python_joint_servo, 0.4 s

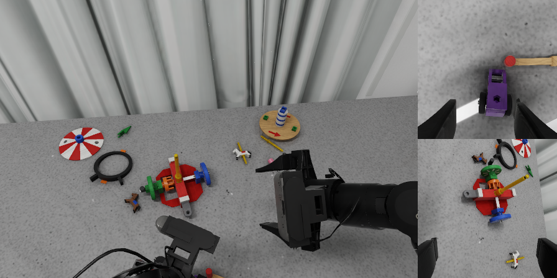R joints 5 60 -66 38 66 -104, 244 -152 220, 48 59 -65, 81 -1 59, 84. L joints -72 88 -76 18 67 -49, 167 -3 91, 33 -16 -93, -49 -87 -3, 46. Camera 2 -30 654, 66 -7 -75, -10 -99 0
right.servo_j([0.081, 1.051, -1.155, 0.668, 1.147, -1.820])
right.gripper.move(0.084)
left.servo_j([-1.256, 1.537, -1.326, 0.312, 1.164, -0.849])
left.gripper.move(0.046)

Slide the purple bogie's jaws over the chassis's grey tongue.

right.gripper.move(0.085)
left.servo_j([-1.261, 1.543, -1.297, 0.273, 1.121, -0.834])
